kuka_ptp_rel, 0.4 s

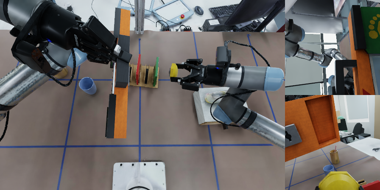R joints 43 -72 96 4 113 34, 466 -140 334, 25 92 -30, 93 -32 -19, 68. L joints -56 -140 -92 -192 -151 47, 380 29 549, -33 -90 -30, 10 28 -95, 15. Camera 191 -3 820, 35 -2 -94, -2 -100 2

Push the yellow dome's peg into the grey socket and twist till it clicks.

R: PTP_REL {A1 -2.38, A2 5.66, A3 -6.02, A4 16.54, A5 -2.02, A6 -3.54}
R: GRIP(28.4)
L: GRIP(0.0)
